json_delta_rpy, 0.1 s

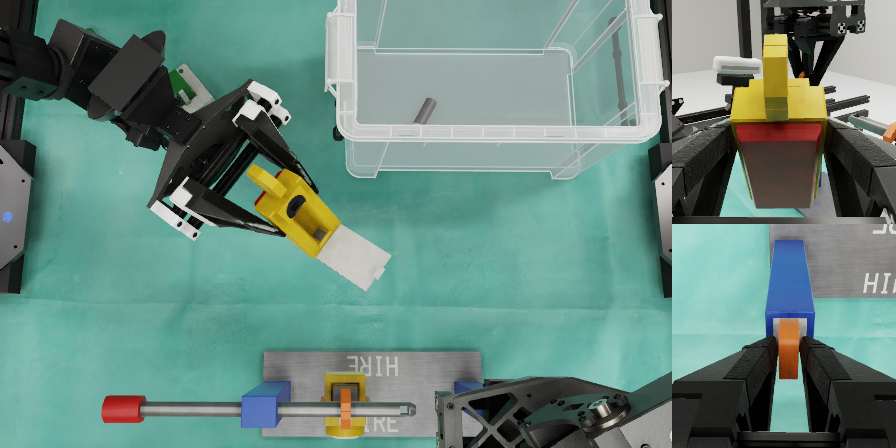R -201 -146 178, -4 0 -100, 0 100 0, 9. L -22 50 205, -57 -78 26, -81 59 0, 44. Camera -132 2 687, 19 1 -98, 1 -100 -1

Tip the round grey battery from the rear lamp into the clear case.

{"right": {"grip": 0.00}, "left": {"position": {"x": 0.0, "y": 0.1, "z": -0.4}, "grip": 0.49}}
